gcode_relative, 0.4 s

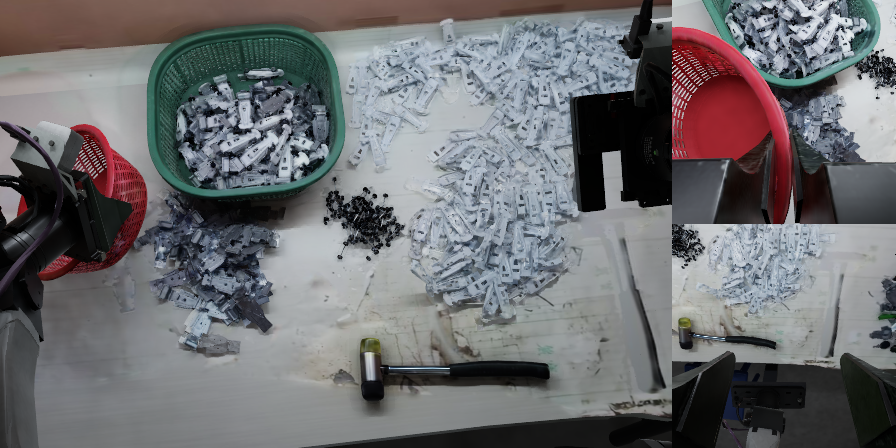R 277 -286 319, 49 0 -87, 2 -100 1, 87. L 371 241 181, 73 -51 -45, -47 -86 22, 10. Camera -6 26 963, 39 -4 -92, -11 -99 0

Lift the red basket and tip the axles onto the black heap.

T2 G91 G1 X79.0 Y27.5 Z-63.2 A23.7 B0.1 C-7.7 S0.0
